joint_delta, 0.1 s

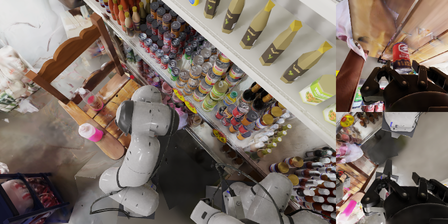R joints 60 -72 31 -158 32 92 -32, -69 -22 456, -2 9 -100, -98 -21 0, 72. L joints -24 41 30 -133 -148 144 144, 522 367 66, 63 -7 -77, 11 99 0, 72. Camera 72 133 1335, 30 2 -95, 8 -100 0

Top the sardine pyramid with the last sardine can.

R500500500500500500500499 L501502501497498489501501
